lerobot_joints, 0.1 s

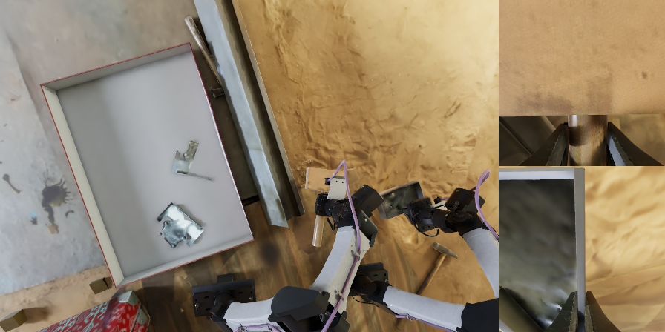R joints -43 112 59 -40 3 35, 215 -445 99, -7 -1 -100, -98 -21 7, 3. L joints -53 138 105 -54 -2 -38, 288 -136 110, 6 -2 -100, -25 -97 1, 25. Camera 475 166 904, -6 -7 -100, -9 -99 8
{"right_j1.pos": -43.3, "right_j2.pos": 112.0, "right_j3.pos": 59.3, "right_j4.pos": -40.0, "right_j5.pos": 3.2, "right_j6.pos": 34.8, "right_grip.pos": 3, "left_j1.pos": -52.6, "left_j2.pos": 137.6, "left_j3.pos": 105.1, "left_j4.pos": -54.5, "left_j5.pos": -1.7, "left_j6.pos": -38.4, "left_grip.pos": 28}

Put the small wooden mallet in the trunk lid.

{"right_j1.pos": -40.8, "right_j2.pos": 105.0, "right_j3.pos": 58.5, "right_j4.pos": -41.1, "right_j5.pos": 2.7, "right_j6.pos": 34.3, "right_grip.pos": 0, "left_j1.pos": -50.9, "left_j2.pos": 130.6, "left_j3.pos": 103.9, "left_j4.pos": -57.0, "left_j5.pos": -2.2, "left_j6.pos": -36.0, "left_grip.pos": 0}
